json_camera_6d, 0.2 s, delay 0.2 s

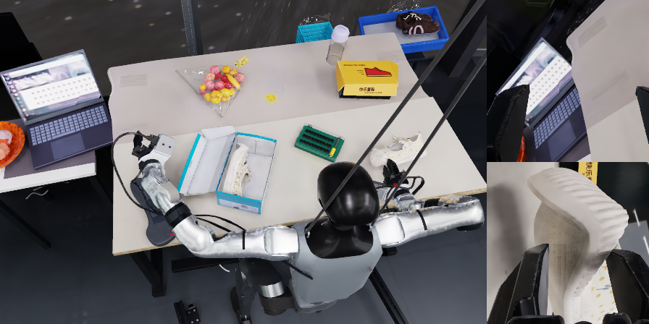R 458 9 1210, -11 -75 66, -4 -66 -75, 32. L -275 -69 1095, -26 -69 67, 69 36 63, 59. Camera 1088, 0 -55 -84
{"right": {"position": [0.458, 0.009, 1.210], "rotation": [-0.993, 0.108, -0.045, -0.037, -0.657, -0.753], "gripper": 0.032}, "left": {"position": [-0.275, -0.069, 1.095], "rotation": [0.679, -0.625, -0.386, 0.688, 0.357, 0.632], "gripper": 0.059}}

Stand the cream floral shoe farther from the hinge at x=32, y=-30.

{"right": {"position": [0.460, 0.025, 1.225], "rotation": [-0.994, 0.107, -0.038, -0.043, -0.666, -0.744], "gripper": 0.054}, "left": {"position": [-0.275, -0.069, 1.095], "rotation": [0.677, -0.626, -0.386, 0.689, 0.356, 0.632], "gripper": 0.058}}
